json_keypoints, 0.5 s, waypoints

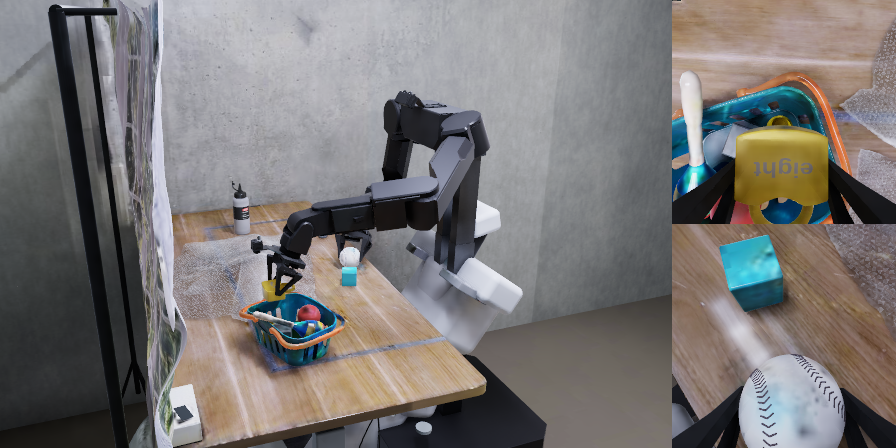R 275 -16 42, 41 47 -78, 76 -65 1, 71. L 621 345 155, 43 2 -90, 3 -100 -1, 64. Camera 947 1686 824, -32 -88 -34, -94 34 0
{"right": {"points": [226.3, -72.2, 135.4, 240.4, 13.8, 41.3, 309.7, -44.9, 41.8]}, "left": {"points": [569.5, 342.5, 263.9, 622.3, 303.2, 155.2, 619.4, 386.9, 155.7]}}

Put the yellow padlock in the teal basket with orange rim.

{"right": {"points": [226.0, -70.4, 133.6, 255.0, 2.5, 39.5, 293.3, -29.5, 39.7]}, "left": {"points": [579.2, 351.4, 262.4, 632.1, 334.2, 153.9, 629.1, 377.5, 154.3]}}
